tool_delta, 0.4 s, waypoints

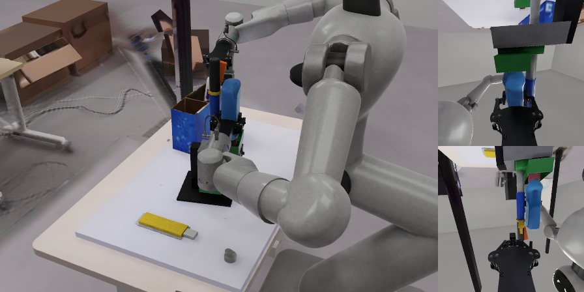R -20 576 1305, -27 17 -95, 96 0 -28, 0. L 29 655 1171, 20 1 98, -98 0 20, 47. Camera 935, 0 54 84, 100 0 0

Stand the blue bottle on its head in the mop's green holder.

R500500500500500500500 L511499500500500500456
